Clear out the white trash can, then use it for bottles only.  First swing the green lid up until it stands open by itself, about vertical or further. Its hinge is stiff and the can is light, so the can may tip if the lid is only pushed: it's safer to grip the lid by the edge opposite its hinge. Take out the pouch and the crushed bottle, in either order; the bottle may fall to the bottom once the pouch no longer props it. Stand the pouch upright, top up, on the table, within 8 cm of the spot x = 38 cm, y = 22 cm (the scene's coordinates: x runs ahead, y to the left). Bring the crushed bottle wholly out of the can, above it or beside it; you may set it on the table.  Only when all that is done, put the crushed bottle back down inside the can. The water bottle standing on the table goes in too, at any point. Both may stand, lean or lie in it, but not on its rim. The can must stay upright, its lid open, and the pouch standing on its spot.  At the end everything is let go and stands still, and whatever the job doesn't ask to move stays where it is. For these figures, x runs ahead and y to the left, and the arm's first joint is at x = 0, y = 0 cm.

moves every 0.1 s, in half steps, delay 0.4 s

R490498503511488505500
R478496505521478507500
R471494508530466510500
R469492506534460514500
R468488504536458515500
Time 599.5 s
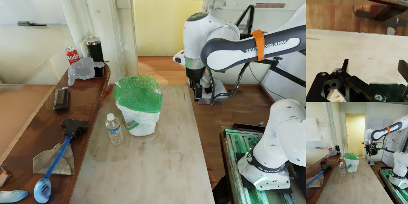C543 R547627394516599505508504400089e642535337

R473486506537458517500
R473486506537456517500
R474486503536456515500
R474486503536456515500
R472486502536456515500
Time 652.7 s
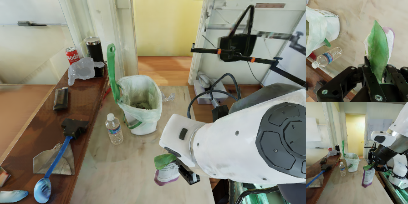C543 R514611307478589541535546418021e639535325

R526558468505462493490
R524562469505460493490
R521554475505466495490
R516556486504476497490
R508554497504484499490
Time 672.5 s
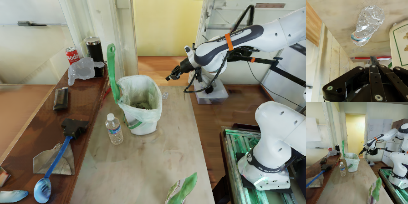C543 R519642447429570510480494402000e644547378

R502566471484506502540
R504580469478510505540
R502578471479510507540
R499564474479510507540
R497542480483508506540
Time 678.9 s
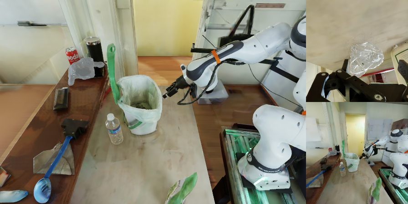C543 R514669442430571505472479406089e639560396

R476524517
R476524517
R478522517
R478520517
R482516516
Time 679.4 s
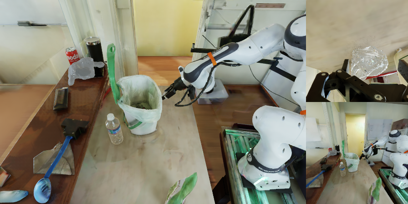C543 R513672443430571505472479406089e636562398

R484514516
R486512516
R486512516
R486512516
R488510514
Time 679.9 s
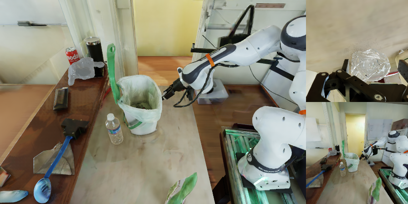C543 R511674443430571505471478407089e635563399

R489508511
R491506511
R491506511
R491506509
R493508509
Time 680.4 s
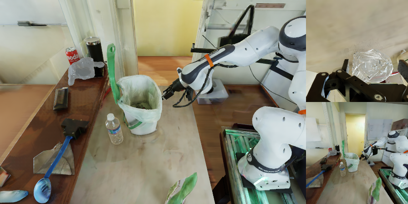C543 R511674444430571506470478407089e634564400

R493508509
R493508509
R493506509
R491506509
R493506507
R493504507
R495504507
R495504507
R495504507
R495504507
R495504505
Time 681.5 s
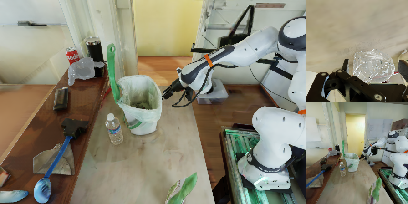C543 R510675444430571506470478407089e634565401

R497502504
hold
hold
hold
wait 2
R500500500502498500460
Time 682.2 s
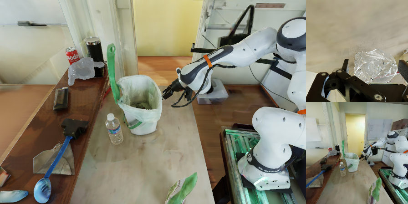C543 R510675445429571507470478407089e633565401

R500500500500498500460
R500500500500498500460
R500500500500498500460
R500500498500498500460
R500502498500500500460
R500500498500500500460
R500500498500500500460
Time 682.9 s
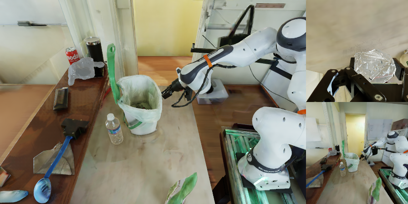C543 R510675445429570507470479407067e633565401

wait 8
R502490498
R502478498
R502450498
R502422498
R508382503499498490490
R516356502495496480490
R523342507494494469490
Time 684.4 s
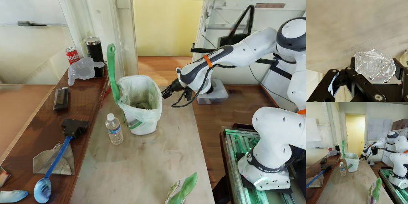C543 R509674445429570507471479407067e633563400

R528338510495496460490
R527342509496496456490
R525346505496498454490
R521352493496498452490
R518354484494498452490e412446370
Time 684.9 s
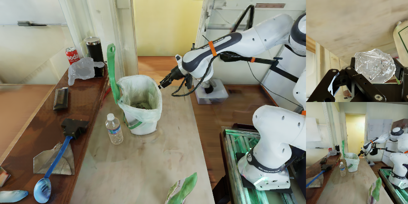C543 R507646450432573504474482405067e630550384

R511360462494498452490e421462387
R507366445496498452490
R501382417493498450490
R496398396493498450490
R494426390492498455490
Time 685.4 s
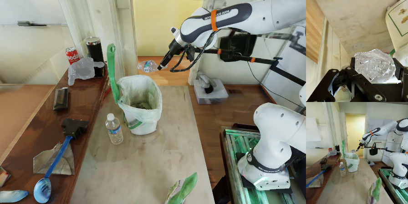C543 R507618451447585502475487404067e621538365

R494448392493500459490
R497464398493500463490
R504484423494502469490
R504490421496502468490
R501492413495500464490
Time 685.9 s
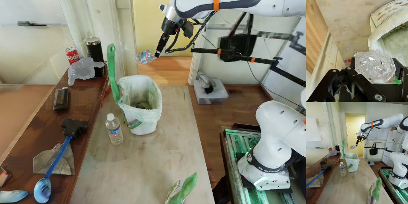C543 R503596436467594500478493403066e616535356

R497488398495500462490
R494492412498500466490
R490494411498500466490
R492498406499500464490
R493498398497500462490
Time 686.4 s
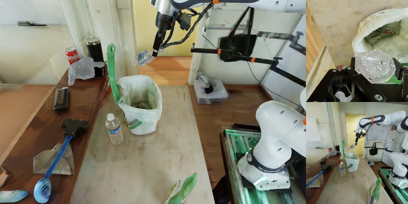C543 R501589423480598498480494402066e612535353

R492500408496502468490
R490504412496502470490
R492508422494504473490
R494510426494504473490
R495512432493504475490
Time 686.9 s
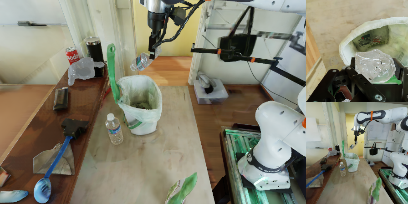C543 R498585408495600500483499401066e603536347

R496514440495504476490e448516477
R499516448493504481490e455514482
R502518453493504481490
R504520457494504483490
R502520457492504483490
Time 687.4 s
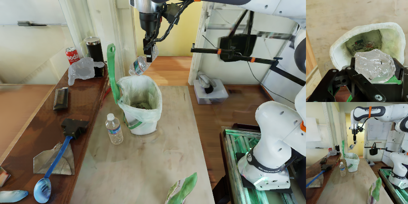C543 R496582400503600501484501401066e596537343

R500520454492504483490
R500522458492504483490
R501524464492506485490
R504526469492506487490
R505526473492506487490
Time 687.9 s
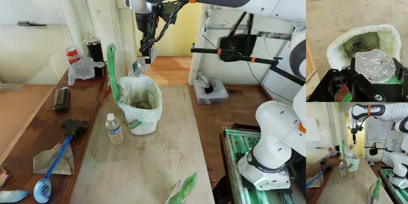C543 R495581397507600501485502401066e593538341

R507524473490506487490
R507524473490506487490
R504526471490506487490
R504526471492504489490
R504526471492504489490
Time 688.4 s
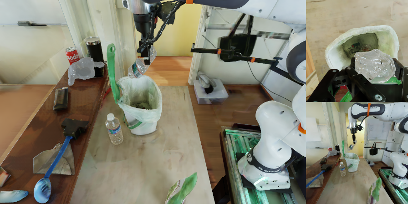C543 R495581396508600501485503401066e592538340

R504526471492504489490
R504526471492504489490
R504526471492504489490
R504526471492504489490
R503524475492504489490
R500518486495504493490
R499510496
hold
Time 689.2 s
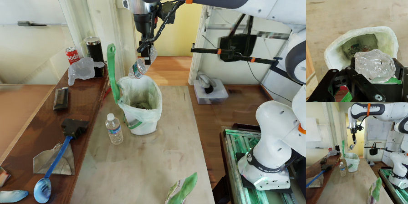C543 R496583393511599499484501401066e591539340

R502496498
R502494498
R502494498
R502496498
R502496498
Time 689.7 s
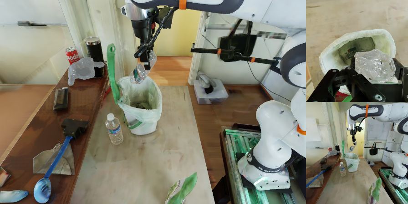C543 R496585393513599498483500401066e589539339

R502498498
R502498498
R502498498
R501498496
R501528494
R501558494496500499490
R501580492
R499598492
R499606490496500503490
R500602486
R502602484495498505490
R504602483495498505490
R504594481495498505490
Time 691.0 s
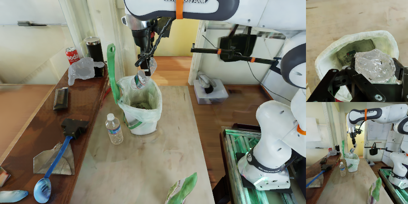C543 R496596392516599496482499402066e589539339

R504596481495498507490
R501598480495498507490
R499586480495498507490
R499590480495498507490
R496588482497498506490
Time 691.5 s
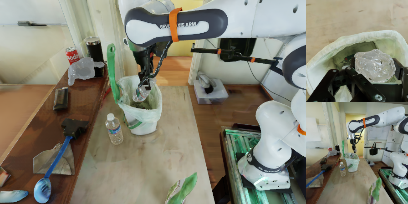C543 R496614392518598495482499402066e589539338

R496582486497498506490
R497576490499496506490e500500502
R495566495499496506490e499500504
R496556497499496506490
R498544500499496506490
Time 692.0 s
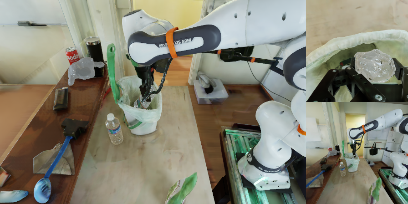C543 R496629390517598493481496402066e588540337

R498536500499496506490
R498532498499494506490
R496530499499494504490
R496530499499494504490
R496530501499494504490
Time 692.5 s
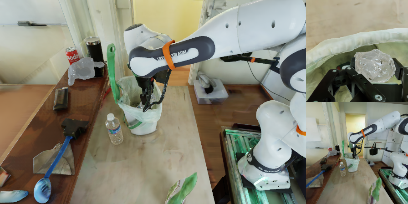C543 R496637389516598493481496402066e587540337

R496532503501494504490
R500530502501494504490
R502526502501494504490
R504520501499496504490
R504516501499496504490
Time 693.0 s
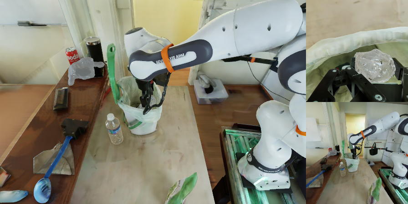C543 R495640389516598493481496402066e586541337

R504514501499496504490
R504514501499494504490
R504514501501494504490
R504514501501494504490
R504514501501494504490
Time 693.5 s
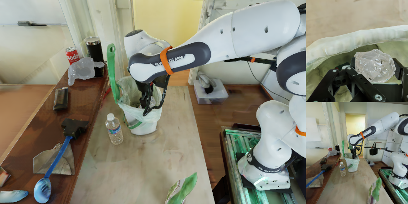C543 R495642389515599493481496402066e585541336

R504514501499494504490
R504514501499494504490
R504512499
R504508497
R504508497
R504508497
R504508497
R504508497
R504506497
R506504497
R506500497
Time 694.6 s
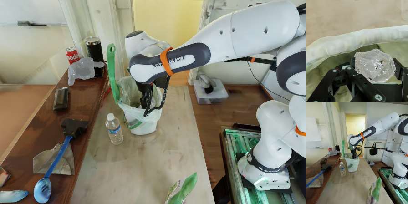C543 R495643389515599493482496402066e585541336

R503498496
R503498496
R503498496
R503498496
R503498496
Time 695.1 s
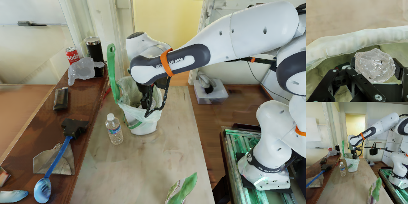C543 R495644389514599493483496401066e585541336

R503496496
R503496496
R503496496
R503496496
R502496498
R502496498
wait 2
R500496498502500500514
R500496498502500500514
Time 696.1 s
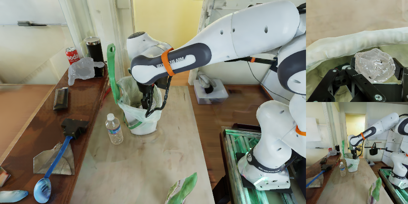C543 R496644389514599493483495402066e586541337

R500498498502500500514
R500496498502500500509
R498496498
R496494501
R496494501
R496494501
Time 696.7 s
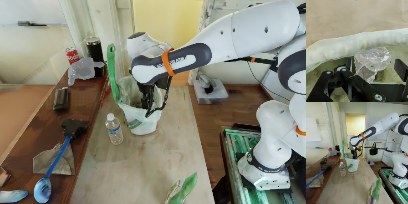C543 R496644389514599492483495402080e586541337

R496494501
R496494501
R496494501
R494474501
R494456501
R494422503
R498392502
R504374499501506496500
R508368499501510496500
R510392483510522501500
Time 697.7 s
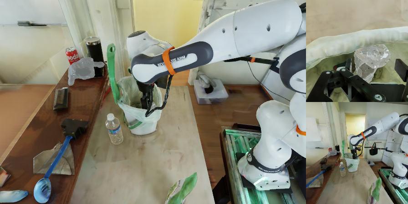C543 R494639389512599493485495401080e589540338

R508418469517532506500
R507444449521540509495
R504462435522544513495
R497474432522546517494
R495482430523546519500
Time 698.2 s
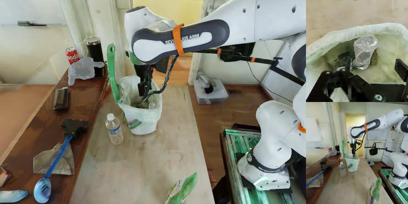C543 R493620389509600497478499402080e596537341

R489484431523546521500
R485486431523546521500
R481490434525546521495
R476494439525546519495
R468500444527546519493
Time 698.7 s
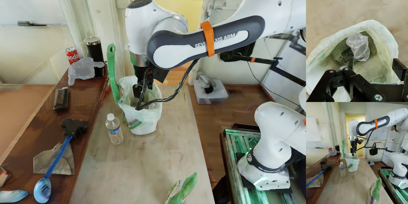C543 R491613377500599512452510413073e608534346

R463504448526546517500
R454508454528548516495
R446514461528548516500
R433520468530550516495
R424522476532550516500
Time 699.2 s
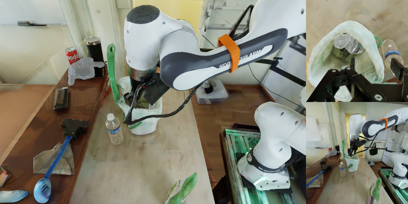C543 R486610363492596527429513430065e611534346

R415524485534550516495
R408528492536550515500
R405532500536550513500
R406536508536550513500
R413538515536548511500
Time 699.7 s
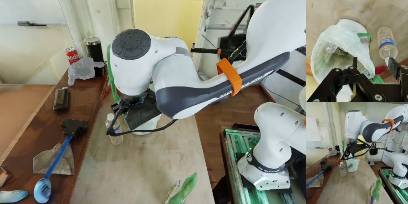C543 R477612354489590542412511454059e603535337

R424536522534546510500
R435532527529542506500e393576435
R455522524520530501500e418560456
R465520525516526500500
R475520523514524500500
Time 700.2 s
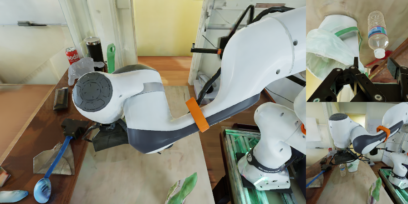C543 R462618352492580559402504482057e586542323

R480522519512524500500
R484524514512522498500
R483526512510520499500
R485528512510518497500
R485528512508518497500
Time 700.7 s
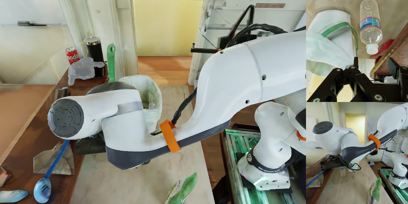C543 R455620355496575566400500494057e577549317

R489526511508518497500
R493524509505516495500
R497520506503514496500
R501518504501510494500
R503518504501510494500
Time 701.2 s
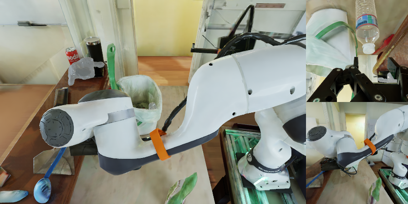C543 R453622357498572569400498499057e573552315

R504518503501510494500
R506518503501510494500
R506518503501510494500
R506518503501510494500
R506518503501508492500
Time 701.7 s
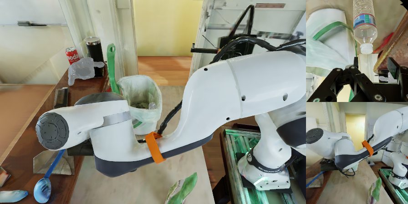C543 R452622357498571570400497501057e571554314

R506518503501508492500
R506518503501508492500
R506518503501508492500
R506518503501508492500
R503518504501506494500
R499512504501504496500
R496506503
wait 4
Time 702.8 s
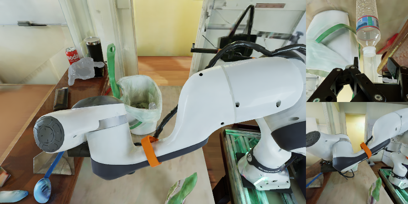C543 R452625357503571571400500505057e569556314

hold
hold
hold
hold
hold
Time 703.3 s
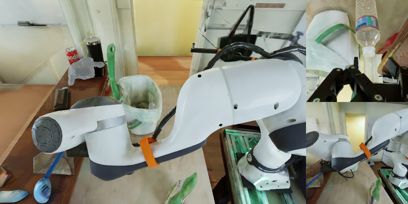C543 R452625357503571570400500505057e569557313

R504512516500500500495
R506524533500500500495
R506524531
R504534534
R498536531
R495536525
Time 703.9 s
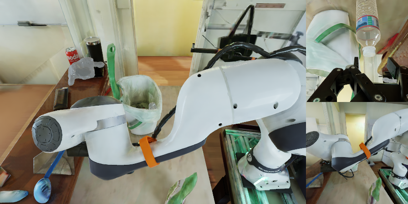C543 R453625359505571570400501506052e568557314

R495534523501494504500
R497530521501496504500
R496526519501496504500
R496522517501496504500
R494522515501496506500
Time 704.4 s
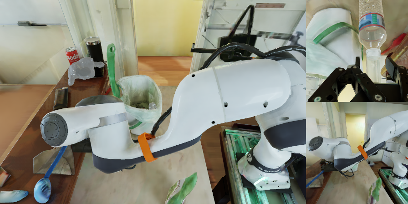C543 R454630364506571570400502507052e567558315

R494522515501496506500
R496520513501496506500
R496516513501496506500
R495514511501496506500
R495510509501496506460
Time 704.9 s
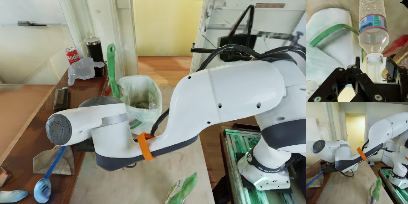C543 R454633366507571570400503506052e567558315

R495508507501496506460
R495508507501496506460
R495508507501496506460
R497508506501496506468
R499508504501496506470
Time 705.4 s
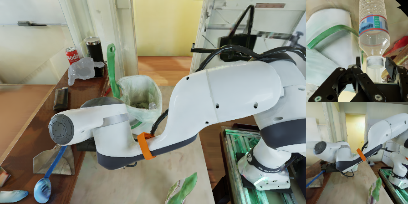C543 R454634367506571570400503506041e566558316

R499508504501496506470
R499508504501496506470
R499508504501496504490
R499508504
R499508504
R501508504
R501508504
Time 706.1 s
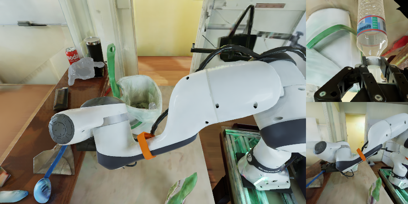C543 R453634367506571570400502506030e566558316

R501508504
R501508504
R501508504
R502508502
R504508501
R504508499
R504508499
R504508497
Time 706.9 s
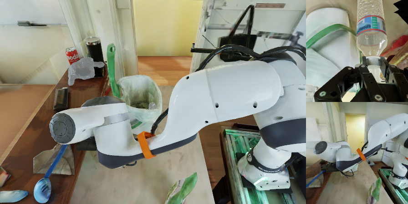C543 R453634368504571570400501505029e567558316

R504508497
R504508497
R504508497
R504508497
R504494497
R503478496
R503456477
R503434461
R510402438500498502490
R522376420500498500490
R546358419502494498490
R566350423502492498490
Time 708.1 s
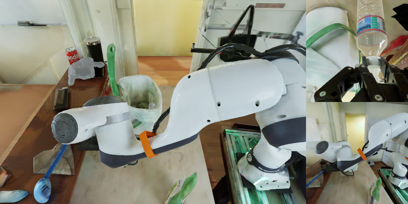C543 R452633367502571570400500503029e569556316

R589350438501490496490
R607356452501488496490
R621362468499488494490
R628368479499486494490
R632372495497486496490
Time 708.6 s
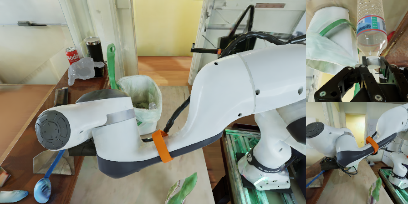C543 R458611351497571571400498497029e580548317

R634374507497484496490
R604408508497488496490
R602410527497488496490
R603406545499488496490
R593408564501488496490
